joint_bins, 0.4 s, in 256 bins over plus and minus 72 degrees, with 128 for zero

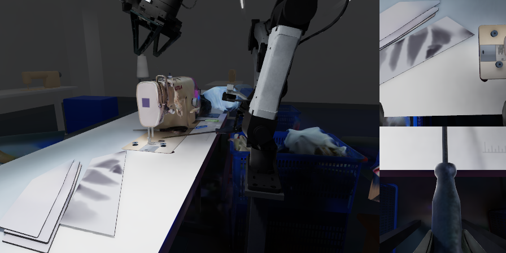R joints 96 65 35 -64 33 96, 76 -15 74, 54 0 -84, 1 -100 1, 23. L joints 13 78 99 -84 6 12, 276 204 306, 46 0 -89, -1 -100 -1, 98. Camera 45 723 265, 24 -94 -25, -97 -25 0

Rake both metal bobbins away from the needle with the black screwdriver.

129 132 124 138 128 128 0 128 128 128 128 128 128 255
